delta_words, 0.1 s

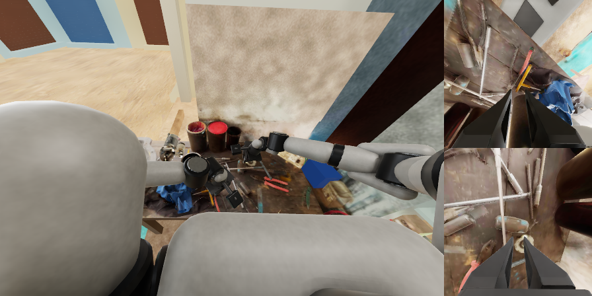R 137 535 430, -25 95 17, -13 -21 97, 18. L -2 507 250, -3 100 7, -78 2 -62, 24. Base. Camera 614, 2 73 69, 100 -3 0

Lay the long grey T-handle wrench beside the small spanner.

R left 14 down 1 near 9 tipnear 2 ccw 1 open 7 L right 11 down 18 near 5 tipaway 1 cw 8 tipleft 1 close 1 B500500500
